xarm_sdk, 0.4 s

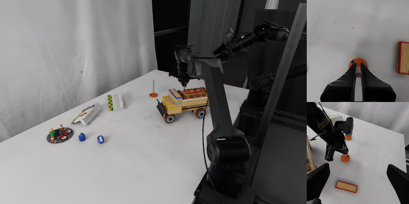R 228 -267 256, 80 22 -55, 33 -94 11, 100. L 354 -185 99, 13 -50 -86, -97 -25 0, 7. Camera -47 715 497, 50 -73 -47, -83 -56 0
right.set_servo_cartesian([227.8, -267.1, 256.2, 168.6, -55.9, 29.1])
right.set_gripper_position(849)
left.set_servo_cartesian([353.7, -185.1, 98.5, -180.0, -30.9, -75.6])
left.set_gripper_position(62)

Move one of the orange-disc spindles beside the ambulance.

right.set_servo_cartesian([227.8, -267.0, 256.3, 168.7, -55.9, 29.1])
right.set_gripper_position(850)
left.set_servo_cartesian([353.5, -184.7, 84.0, -179.7, -30.2, -76.2])
left.set_gripper_position(0)
